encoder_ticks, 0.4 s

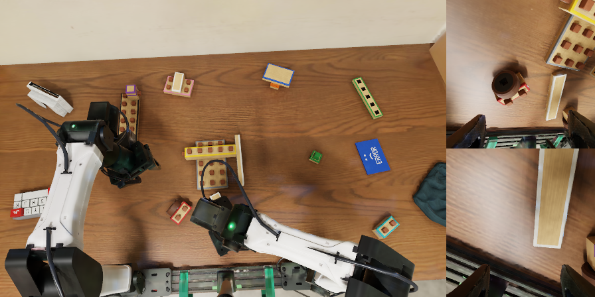R joints 64 86 54 -55 -5 39, 104 -14 84, -6 9 -99, 40 -91 -11, 50. L joints -2 90 78 -78 20 -24, 269 190 174, -3 -33 -94, 42 -86 29, 61. Camera 48 -5 911, 35 0 -94, -4 -100 -1
2773,3023,2668,1426,1987,2496,50,2029,3073,2936,1157,2276,1770,61

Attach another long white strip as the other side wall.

2786,3058,2645,1444,2054,2508,51,2041,3048,2928,1150,2283,1870,62
